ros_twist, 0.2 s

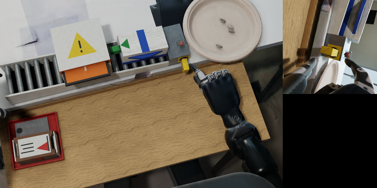R 514 -129 39, 83 40 -39, 31 26 92, 48, tips -16 77 179, -17 142 189, -23 86 125, -40 84 125, -57 84 117. L 486 327 174, 9 -62 -78, 99 11 2, 81, tips 21 76 170, 20 173 173, 26 105 118, 46 107 114, 62 108 107. Camera 123 74 1121, 31 -5 -95, -17 -99 0

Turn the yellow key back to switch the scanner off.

right_twist: {linear: {x: 0.062, y: 0.010, z: -0.033}, angular: {x: 0.00, y: 0.00, z: 0.00}}
right_gripper: {position: 0.045}
right_thumb: {thumb_x: 0.000, thumb_y: 0.000, thumb_z: 0.000}
right_index: {index_x: 0.000, index_y: 0.000, index_z: 0.000}
right_middle: {middle_x: 0.000, middle_y: 0.000, middle_z: 0.000}
right_ring: {ring_x: 0.000, ring_y: 0.000, ring_z: 0.000}
right_little: {little_x: 0.000, little_y: 0.000, little_z: 0.000}
left_twist: {linear: {x: 0.000, y: 0.000, z: 0.000}, angular: {x: 0.01, y: -0.05, z: 0.01}}
left_gripper: {position: 0.086}
left_thumb: {thumb_x: 0.000, thumb_y: 0.000, thumb_z: 0.000}
left_index: {index_x: 0.000, index_y: 0.000, index_z: 0.000}
left_middle: {middle_x: 0.000, middle_y: 0.000, middle_z: 0.000}
left_ring: {ring_x: 0.000, ring_y: 0.000, ring_z: 0.000}
left_little: {little_x: 0.000, little_y: 0.000, little_z: 0.000}
